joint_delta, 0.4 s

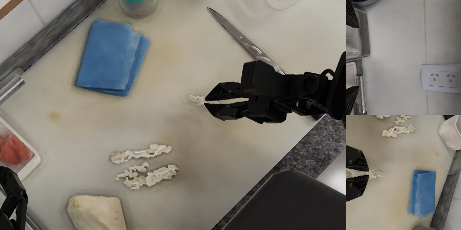R joints 40 -35 -5 -146 -18 50 15, 301 -189 58, 57 42 -71, 59 -81 0, 8. L joints 20 9 6 -139 9 38 -5, 487 232 195, 96 -13 -24, -13 -99 -1, 95. Camera 170 41 1065, 16 -15 -98, -69 -72 0

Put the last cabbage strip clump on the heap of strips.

R301428741514560544559492
